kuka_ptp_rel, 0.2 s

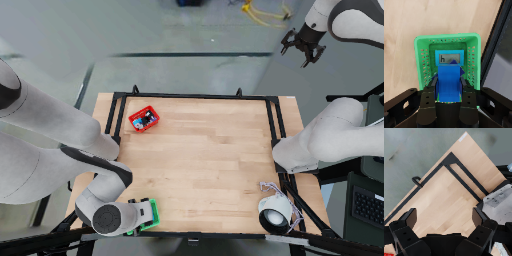R joints -37 -53 -27 -149 -22 99 38, 296 -375 397, 0 0 -100, -70 -71 0, 85. L joints -108 7 49 -162 -26 166 -96, -290 241 80, -2 0 -100, -96 -29 2, 31. Camera -258 30 930, 41 -1 -91, 2 -100 2

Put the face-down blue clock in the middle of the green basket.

L: PTP_REL {A1 3.09, A2 1.68, A3 -3.87, A4 0.89, A5 -4.31, A6 0.09, A7 3.38}
L: GRIP(0.3)
